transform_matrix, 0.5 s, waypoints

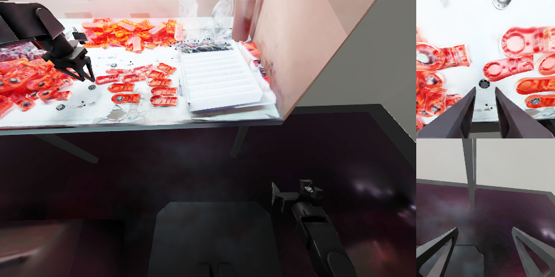R 326 -262 -167, 83 -7 -55, 1 -99 14, 99. L 650 455 37, 1 0 -100, -9 -100 0, 35. Base. Camera 220 23 353, 50 1 -87, 0 -100 -1
right matrix: 0.551 0.009 0.835 0.326 0.122 -0.990 -0.070 -0.262 0.826 0.141 -0.546 -0.167; gripper: 0.099
left matrix: 0.996 -0.086 0.009 0.650 -0.086 -0.996 0.001 0.455 0.009 -0.002 -1.000 0.037; gripper: 0.035
base: 0.000 0.000 0.000

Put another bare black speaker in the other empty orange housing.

right matrix: 0.551 0.010 0.834 0.326 0.123 -0.990 -0.070 -0.262 0.825 0.141 -0.547 -0.167
left matrix: 0.996 -0.089 0.011 0.646 -0.089 -0.996 -0.005 0.458 0.011 0.004 -1.000 0.011; gripper: 0.036
